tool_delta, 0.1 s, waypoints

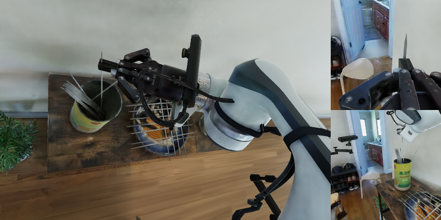R 69 372 194, -96 22 16, 17 2 99, 3. Camera 769, 47 84 27, 87 -49 0

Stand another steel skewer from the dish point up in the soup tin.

R401508510499501498497
